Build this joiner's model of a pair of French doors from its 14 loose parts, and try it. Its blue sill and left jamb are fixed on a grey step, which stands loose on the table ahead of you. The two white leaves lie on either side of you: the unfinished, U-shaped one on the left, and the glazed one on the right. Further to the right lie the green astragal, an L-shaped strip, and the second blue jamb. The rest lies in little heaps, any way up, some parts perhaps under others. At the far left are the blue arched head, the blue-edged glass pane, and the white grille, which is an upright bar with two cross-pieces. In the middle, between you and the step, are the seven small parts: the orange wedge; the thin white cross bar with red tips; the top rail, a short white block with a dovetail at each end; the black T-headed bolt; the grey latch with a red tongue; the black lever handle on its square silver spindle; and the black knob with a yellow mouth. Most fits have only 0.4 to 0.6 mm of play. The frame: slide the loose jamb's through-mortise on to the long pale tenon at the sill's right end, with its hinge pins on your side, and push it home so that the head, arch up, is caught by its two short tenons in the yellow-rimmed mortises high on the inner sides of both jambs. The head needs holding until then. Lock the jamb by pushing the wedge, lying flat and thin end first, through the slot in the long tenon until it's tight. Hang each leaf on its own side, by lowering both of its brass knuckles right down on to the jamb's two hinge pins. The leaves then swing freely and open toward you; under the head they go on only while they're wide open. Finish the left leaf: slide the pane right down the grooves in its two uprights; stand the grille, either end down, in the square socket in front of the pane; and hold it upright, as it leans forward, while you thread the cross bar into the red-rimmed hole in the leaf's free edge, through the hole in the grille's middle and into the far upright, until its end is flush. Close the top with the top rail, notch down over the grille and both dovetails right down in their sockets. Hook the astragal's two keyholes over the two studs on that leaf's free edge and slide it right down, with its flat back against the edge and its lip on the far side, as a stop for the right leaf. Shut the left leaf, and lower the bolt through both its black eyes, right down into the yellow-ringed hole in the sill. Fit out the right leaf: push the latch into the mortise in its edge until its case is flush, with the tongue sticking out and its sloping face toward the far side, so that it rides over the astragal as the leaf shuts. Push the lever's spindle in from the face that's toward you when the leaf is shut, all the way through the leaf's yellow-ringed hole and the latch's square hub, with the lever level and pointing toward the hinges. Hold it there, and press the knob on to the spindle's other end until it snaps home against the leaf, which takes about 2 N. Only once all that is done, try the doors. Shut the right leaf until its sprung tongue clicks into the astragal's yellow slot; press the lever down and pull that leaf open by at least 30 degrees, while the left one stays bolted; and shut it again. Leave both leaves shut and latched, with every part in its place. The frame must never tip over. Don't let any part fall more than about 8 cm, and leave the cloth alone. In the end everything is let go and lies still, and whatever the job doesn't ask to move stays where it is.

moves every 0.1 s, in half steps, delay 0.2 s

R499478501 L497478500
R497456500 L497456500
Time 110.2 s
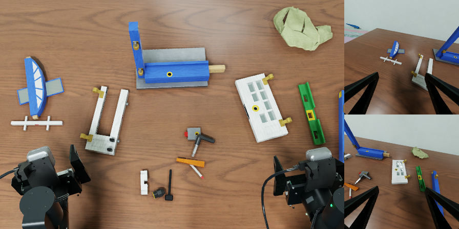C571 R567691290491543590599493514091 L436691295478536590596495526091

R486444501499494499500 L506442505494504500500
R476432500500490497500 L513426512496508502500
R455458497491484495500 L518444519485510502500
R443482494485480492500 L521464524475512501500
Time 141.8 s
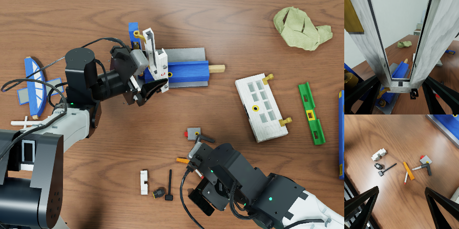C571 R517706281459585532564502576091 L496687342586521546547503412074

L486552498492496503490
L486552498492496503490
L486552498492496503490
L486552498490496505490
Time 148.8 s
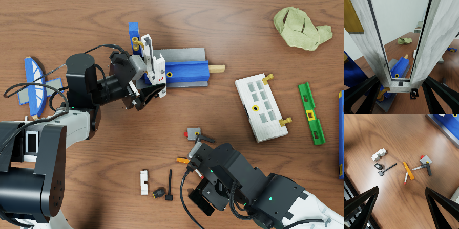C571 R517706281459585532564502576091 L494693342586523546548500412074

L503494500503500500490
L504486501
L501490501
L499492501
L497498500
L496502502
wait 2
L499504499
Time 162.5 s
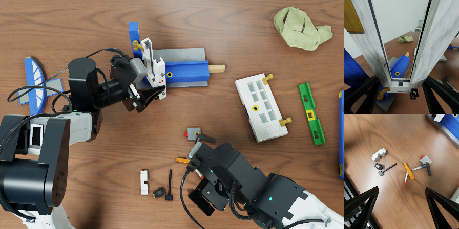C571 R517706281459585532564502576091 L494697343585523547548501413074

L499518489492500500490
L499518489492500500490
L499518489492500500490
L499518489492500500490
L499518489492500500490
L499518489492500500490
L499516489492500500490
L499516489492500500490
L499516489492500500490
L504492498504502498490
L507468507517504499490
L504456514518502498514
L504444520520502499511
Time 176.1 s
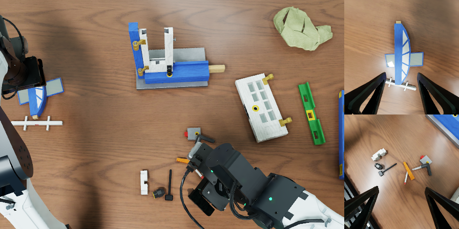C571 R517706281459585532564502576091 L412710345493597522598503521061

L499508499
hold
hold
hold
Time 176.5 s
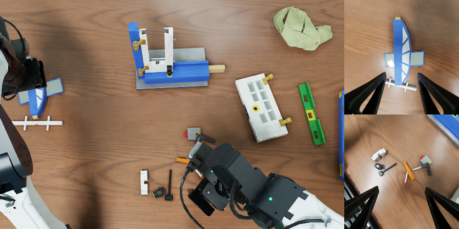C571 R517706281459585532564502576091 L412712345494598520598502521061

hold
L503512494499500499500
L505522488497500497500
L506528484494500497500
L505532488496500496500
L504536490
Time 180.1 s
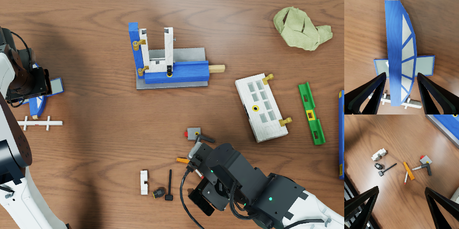C571 R517706281459585532564502576091 L411724345496598520598499520061

hold
L501500501501500499460
L501500501501500499460
L501500501501500499460
L500500500500500500460
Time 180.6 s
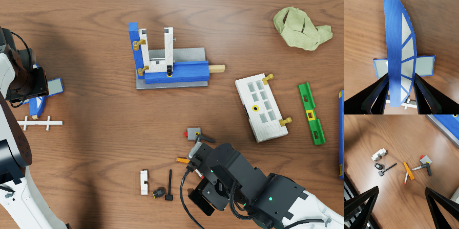C571 R517706281459585532564502576091 L412724345497598520598499520043

L500500500500500500460
L495460514509500502490
L490420529517500505490
L491404525517502505490
L495390523519502506490
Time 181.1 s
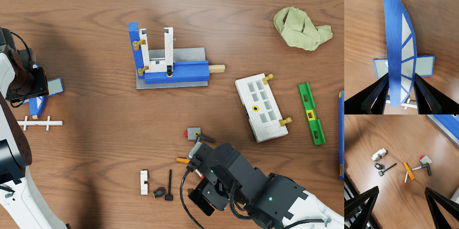C571 R517706281459585532564502576091 L412724345497598520598499520043

L514400505516510506490
L535418486512518505490
L536440481507518504490
L546454464503526503490
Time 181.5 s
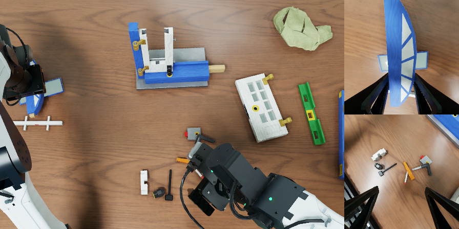C571 R517706281459585532564502576091 L412717344497598521598499519043

L556456456506534503490
L565450446507542504490
L567446447512546505490
L552450466513538506490
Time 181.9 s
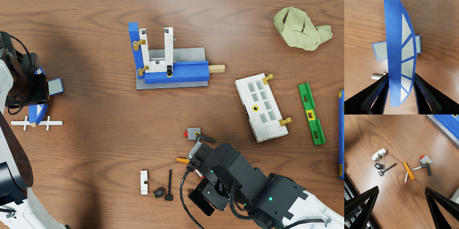C571 R517706281459585532564502576091 L418715335500598519600498508043

L552462463512540505490
L554472455510542504490
L549474461509536502490
L549478464509538502490
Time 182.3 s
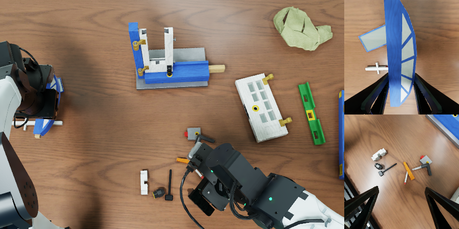C571 R517706281459585532564502576091 L426712326503598520599499490043

L552484458509540502490
L544486464507534504490
L539488468509534502490
L535490473509532502490
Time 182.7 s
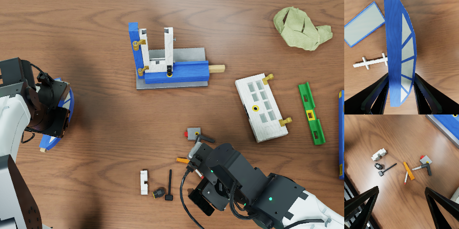C571 R517706281459585532564502576091 L433713317506598518596499473043

L537492471507532501490
L529496483507528501490
L522500493507524501490
L517502496506522500490
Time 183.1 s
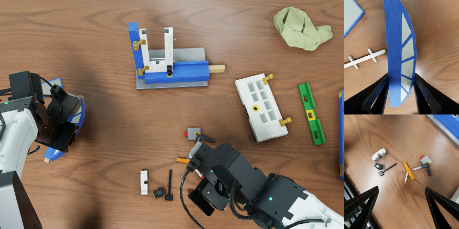C571 R517706281459585532564502576091 L437715310509598517592499460043

L517500496506520500490
L514498499506516500490
L513500501506514500490
L510502504506512500490
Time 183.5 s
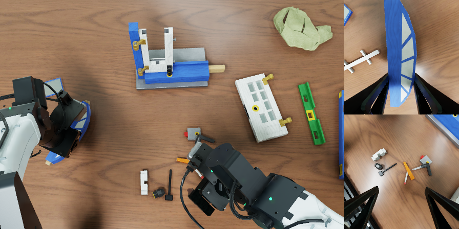C571 R517706281459585532564502576091 L438717308510598516588499452043

L509506502506512500490
L509506502503510500490
L507502501501508499490
L509498502501506499490
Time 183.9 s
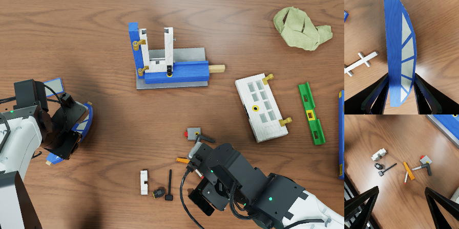C571 R517706281459585532564502576091 L439719308510598517586500448043

L510494504503506500490
L510494504
L507494504
L506494503
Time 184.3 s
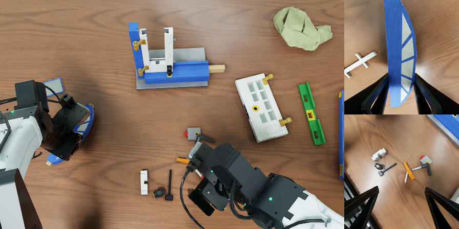C571 R517706281459585532564502576091 L439720308511598517585500447043

L506494503
L506494503
L503494503
L503494503
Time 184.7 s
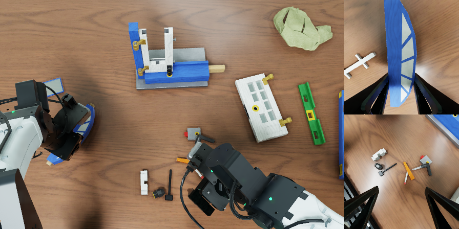C571 R517706281459585532564502576091 L439720308511598517584500446043

L500496503
L500496503
hold
hold
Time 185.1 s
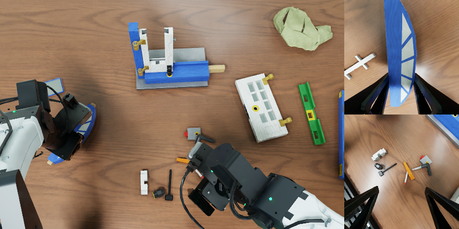C571 R517706281459585532564502576091 L440719308511598517584500445043

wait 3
L500508500
L503516500
L504514498
L504518496
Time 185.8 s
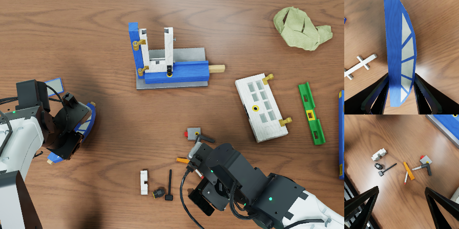C571 R517706281459585532564502576091 L440719309511598519584501445043

L501522496
L501526493
L501528490493500499490
L501530490491500498490
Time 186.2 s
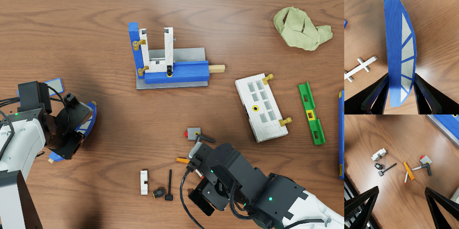C571 R517706281459585532564502576091 L440720309511597521583503445043

L502532491493500499490
L502526491493500499490
L501520490491500498490
L502516491493500499490
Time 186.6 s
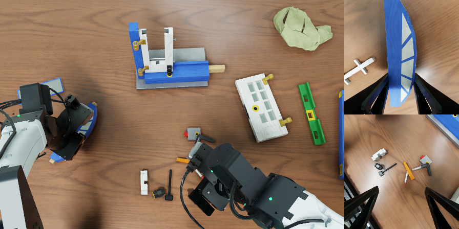C571 R517706281459585532564502576091 L440723309511597521583503445043

L501516493493500499490
L500516492493500499490
L501516493493498499490
L500512494
L500506497
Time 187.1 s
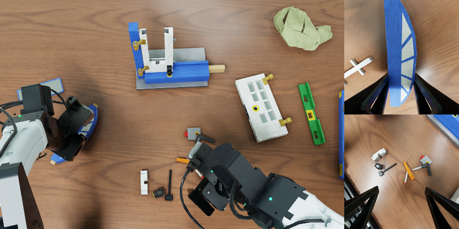C571 R517706281459585532564502576091 L440724309511598519583502445043

hold
hold
hold
L500500500500500500514
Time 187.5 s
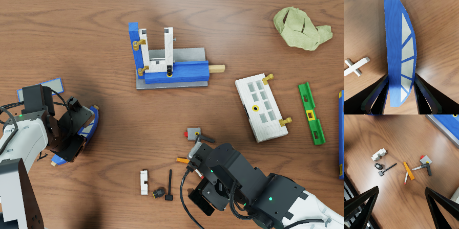C571 R517706281459585532564502576091 L440725308511598518583500445043

L500500500500500500514
L500500500500500500512
hold
hold
hold
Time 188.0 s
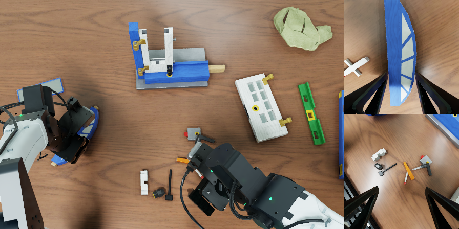C571 R517706281459585532564502576091 L440725308511598517583500445055

L494476503503498500500
L489452509506498500500
L490438505504498501500
L492426515509500502500
L491432516510500501500
L491440516510500501500
L490454518510498501500
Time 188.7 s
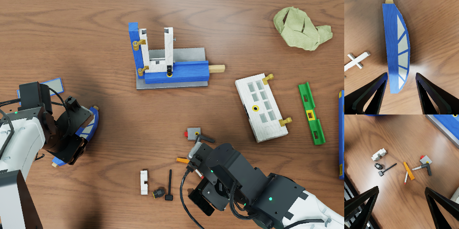C571 R517706281459585532564502576091 L441719306512598514583498445055

L488464519511498502500
L490472518510498501500
L489474515509498502500
L489474515509500502500
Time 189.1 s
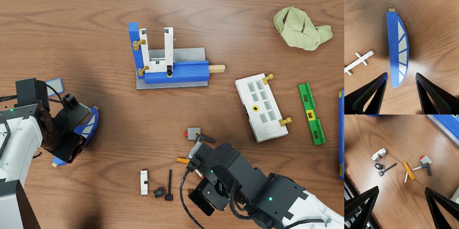C571 R517706281459585532564502576091 L441716306512598514583498445055

L491474516509500502500
L489480515507500501500
L493488507
L496496502
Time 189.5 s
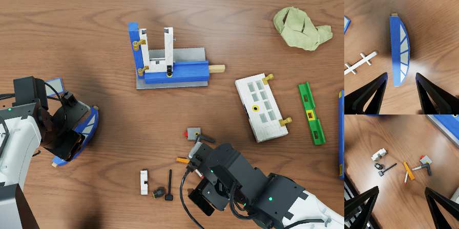C571 R517706281459585532564502576091 L440714307511598517584500445055

hold
hold
hold
hold
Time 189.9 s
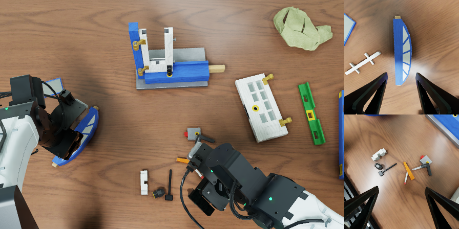C571 R517706281459585532564502577091 L439713308511598518583500445055

L502510510494506503519
L505522518489514506519
L502526531486520509509
L496528534482524514500
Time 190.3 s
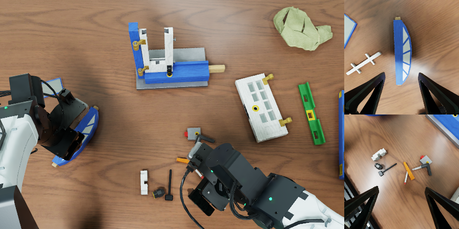C571 R517706281459585532564502577091 L439712310511598517583500444073

L492520541485526516500
L488520546487528518500
L488522546485530519500
L488524543485530519500
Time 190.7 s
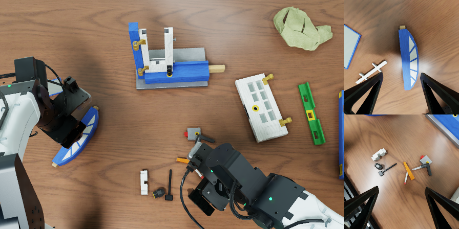C571 R517706281459585532564502577091 L438713316509599512577501436073

L489522544485530519500
L487522545484530521500
L487524547486532522500
L488526546486532522500
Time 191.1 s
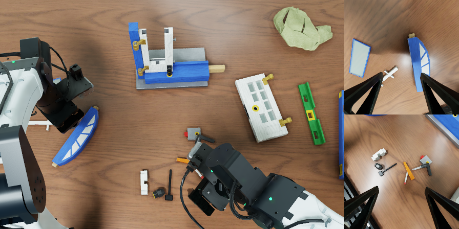C571 R517706281459585532564502577091 L436714325504600506568502427073

L485522546486532522500
L484516548487530520500
L480514555488532522500
L480514555487532523500
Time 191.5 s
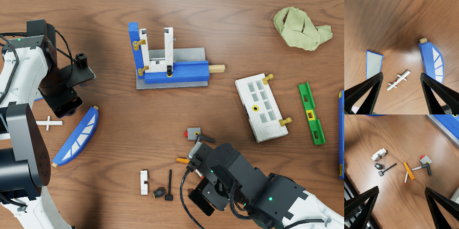C571 R517706281459585532564502577091 L434714334497600502557503418073

L488518537488526519500
L490522532487524518500
L491520527487522518500
L492522530488520516500
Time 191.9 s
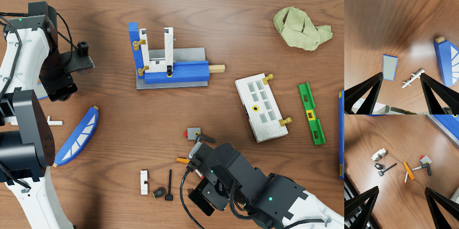C571 R517706281459585532564502577091 L431712343490599501546505411073

L495524523489518515500
L498524517489516512500
L499526513489514512500
L501528511489514512500
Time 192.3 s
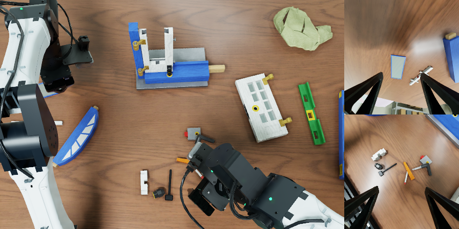C571 R517706281459585532564502577091 L429711348485599500539506408073

L502530513486512512500
L503532511486512512500
L503532511489512512500
L504532504489510509500
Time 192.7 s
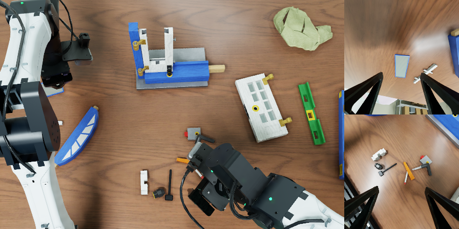C571 R517706281459585532564502577091 L428711351483598499534505406073

L506528500490508508500
L506530497490506508500
L507530495490504508500
L507530495490504508500
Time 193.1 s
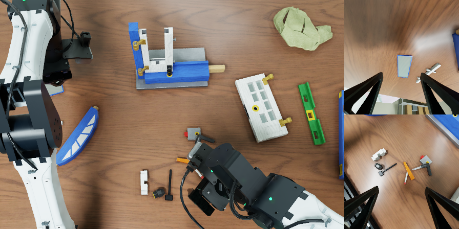C571 R517706281459585532564502577091 L428711352481598499531505405073

L507530495492504506500
L507526495493502505500
L501516496494502503500
L498510496
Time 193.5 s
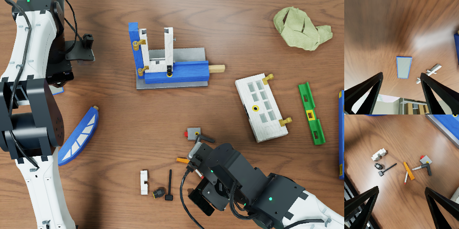C571 R517706281459585532564502577091 L428714352479598497530503405073

L500506497
hold
hold
hold
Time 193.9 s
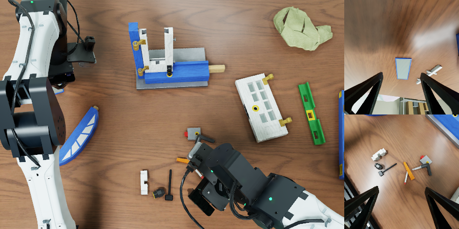C571 R517706281459585532564502577091 L428715352478597496529502404073

L500514492497498500500
L496524486496498499500
L495528482493498499500
L494528489
L493526496499498499500
L491522498
